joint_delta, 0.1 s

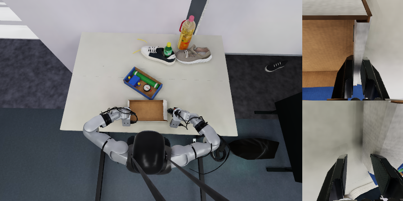R joints -46 -76 51 -16 -41 -32 38, 279 -127 42, 36 33 -87, 4 93 37, 34. L joints -64 73 -75 -22 44 -24 -62, 268 156 21, 34 3 -94, -5 100 1, 9. Camera 14 4 1000, 33 0 -95, 6 -100 2

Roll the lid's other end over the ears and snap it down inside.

R489541512477490518534502 L500492500503501491510491
